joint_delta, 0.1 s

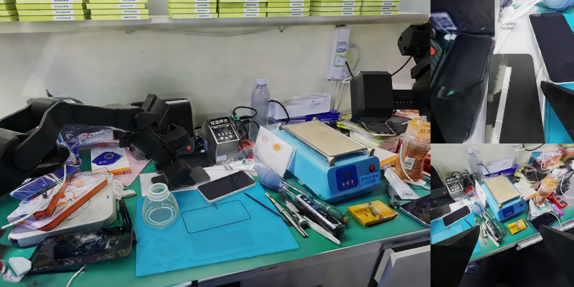R joints 0 70 75 -45 0 -1, 351 -309 293, 76 0 -65, 1 -100 2, 86. L joints -16 147 123 -35 24 35, 562 76 22, 34 -52 -78, -84 -54 -1, 83. Camera -71 -80 453, 88 10 -46, 12 -99 0

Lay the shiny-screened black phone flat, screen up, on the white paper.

R500500500500500500501 L500500511487499500501
